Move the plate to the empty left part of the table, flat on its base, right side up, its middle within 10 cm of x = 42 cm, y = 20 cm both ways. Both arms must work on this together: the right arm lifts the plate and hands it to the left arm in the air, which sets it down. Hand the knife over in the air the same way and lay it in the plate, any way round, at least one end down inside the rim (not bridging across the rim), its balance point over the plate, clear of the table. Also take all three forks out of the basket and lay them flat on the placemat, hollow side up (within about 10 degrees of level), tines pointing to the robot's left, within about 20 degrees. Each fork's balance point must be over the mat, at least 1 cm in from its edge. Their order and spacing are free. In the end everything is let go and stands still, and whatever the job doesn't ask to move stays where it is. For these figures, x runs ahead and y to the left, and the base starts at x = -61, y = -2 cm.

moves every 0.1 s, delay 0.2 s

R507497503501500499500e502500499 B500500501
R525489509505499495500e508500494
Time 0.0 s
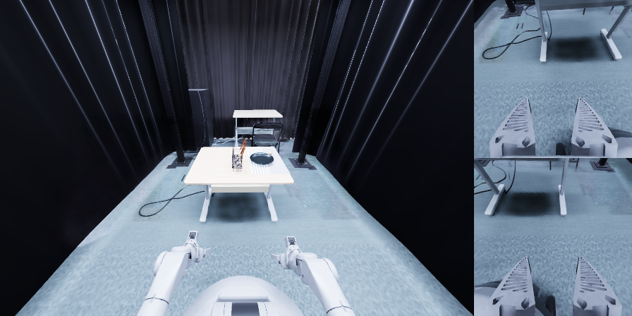C530 R563717343501587549600498501119e553609227 L441713348496586551600504501119e437609229 E500530

R550475519510497490500e517500488
R570460526514494485500e527500483
R578442533517490480500e534498479
R573423536520485476500e540495475
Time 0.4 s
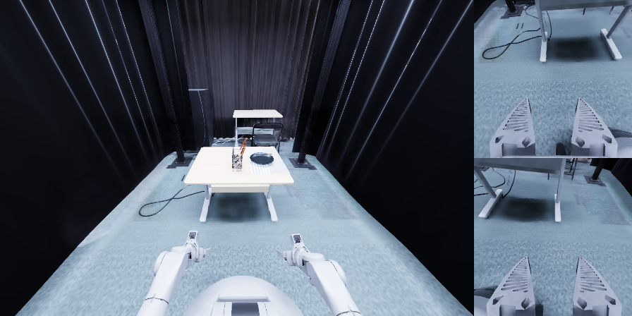C530 R580708351509580560599485505119e559608223 L441713348496586551600504501119e437609229 E500530

R557406537520479474500e545490473
R532396534519472472500e549486473
R501394529518467470500e550481474
R468403518515463469500e550477476
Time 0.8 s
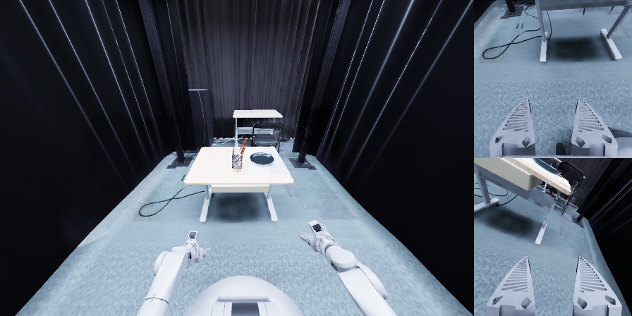C530 R603671367513554583583449521119e575605215 L441713348496586551600504501119e437609229 E500530

R441417504511460469500e549474480
R423436489508458470500e546471484
R415458474505458471500e542471488
R417478463502461473500e537472492
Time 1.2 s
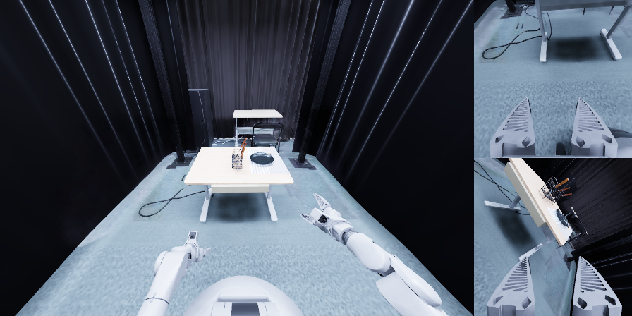C530 R584636370484538591535416541119e594596207 L441713348496586551600504501119e437609229 E500530

R426493457500466476500e532474495
R441501457500472480500e526477498
R459505464499479485500e518483499
R476506476499487491500e511490500
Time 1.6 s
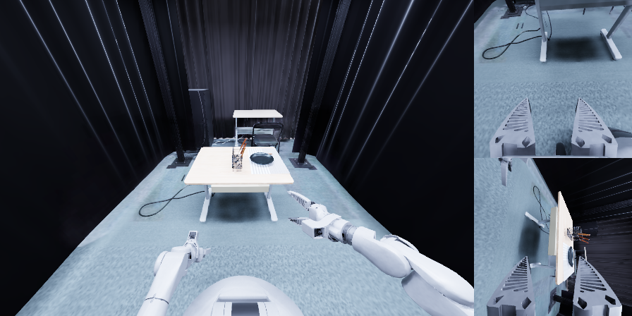C530 R556630355457546578484411543119e606587205 L441713348496586551600504501119e437609229 E500530

R490502490500494496500e505496500
R498501497
hold
hold
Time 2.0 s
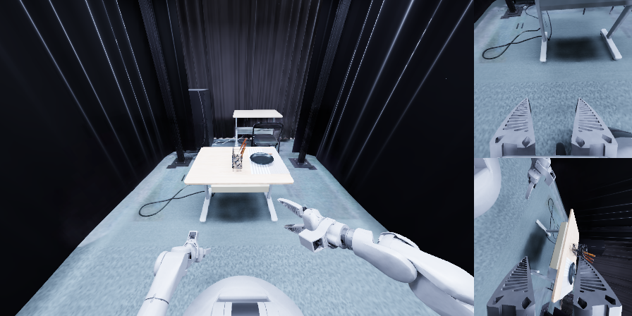C530 R549631349452550572472413541119e610583205 L441713348496586551600504501119e437609229 E500530

hold
L499493509502501500500e498500502
L498473535508504501500e492499507
L497441569517509502500e483498515
L500407596525515503500e475495522
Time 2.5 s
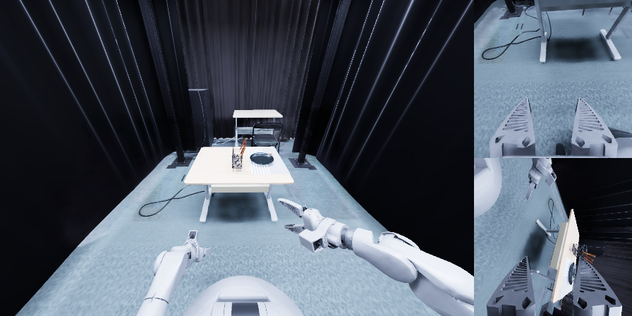C530 R550632349452550572472413541119e610583205 L441710353497584554600504499119e434608231 E500530

L509374608531521505500e468492529
L508415567520514504500e479494520
L517399562522517507500e476491523
L539357567529527511500e467484531
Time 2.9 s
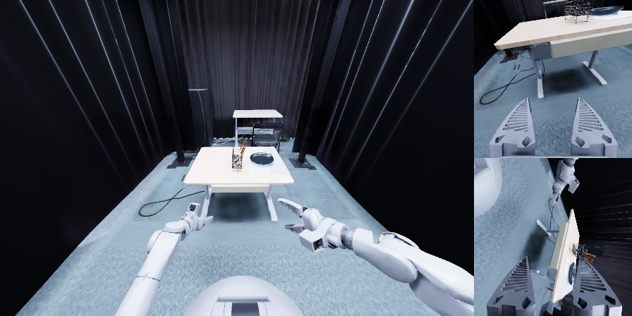C530 R550632349452550572472413541119e610583205 L444671388508561579597512480119e425606239 E500530

L528389548523520508500e475487524
L538389529522522511500e474483524
L564365513527533519500e465474531
L546397507521523515500e475480524
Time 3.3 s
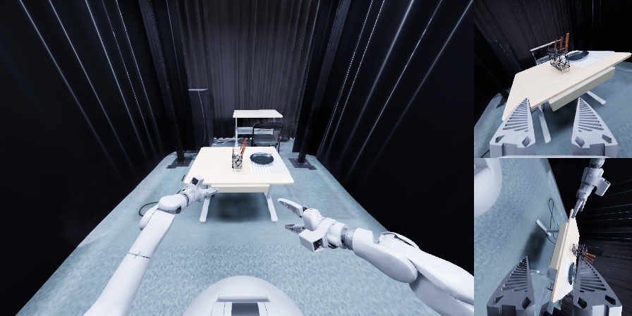C530 R550632349452550572472413541119e610583205 L458628406529538588584533458119e415601248 E500530

L547414488519523518500e475476522
L566412465521532527500e468467526
L569413448525536535500e464457529
L554446441521532538500e467456524
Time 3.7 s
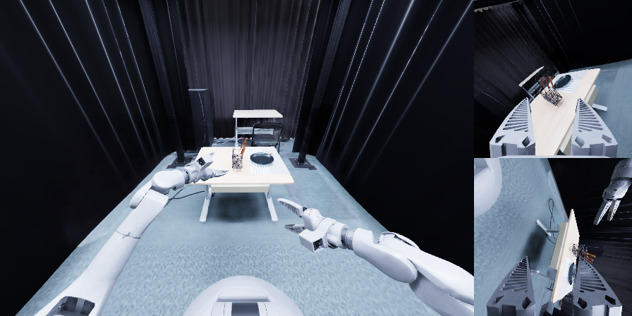C530 R550632349452550572472413541119e610583205 L484585401557524579548568445119e404591257 E500530

L536474442518527537500e472457519
L518491450515521534500e477461513
L505503461512515530500e482467509
L498505474509510523500e488475506
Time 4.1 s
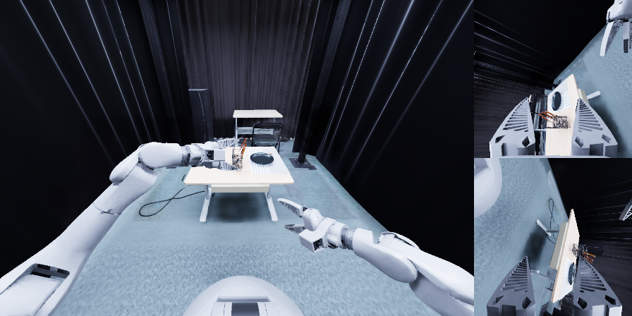C530 R550632349452550572472413541119e610583205 L501573378569540560486589457119e393576265 E500530

L496504485505506514500e493484504
L498501494502503506500e497493502
hold
hold
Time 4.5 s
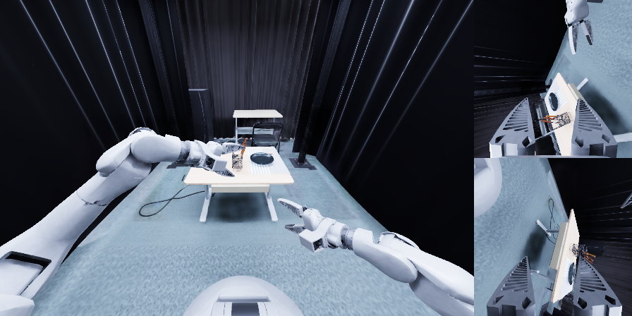C530 R550632349452550572472413541119e610583205 L501574370565550557463587466119e389568267 E500530

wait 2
B505499500
B510498500
B514497500
B519496501
B521495501
B522494500
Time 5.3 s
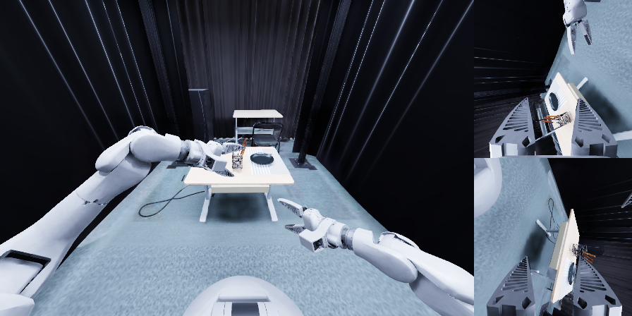C530 R550632350452550572472413541119e610583206 L501574371565550557462586467119e389568268 E500530

B522494500
B522494501
B522494501
B522493501
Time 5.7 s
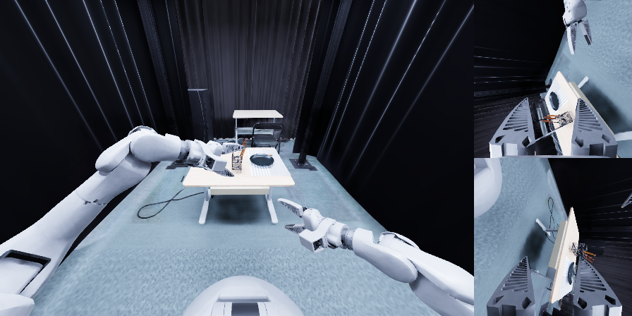C530 R553629357452550572472413541119e612581213 L505572379565550557462586467119e392566276 E500530

B522493501
B522493501
B522494500
B522494500
